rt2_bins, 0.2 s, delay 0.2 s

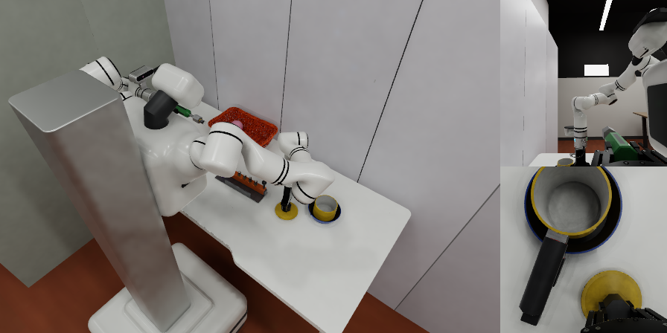R 289 -258 34, 0 0 -100, -97 -25 0, 30. L 218 195 324, 0 -99 10, -100 0 -1, 28. Camera -392 -618 1027, 55 43 -72, 62 -79 0

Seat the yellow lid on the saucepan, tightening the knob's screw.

0 127 127 144 128 128 128 255 128 128 128 128 128 128 253
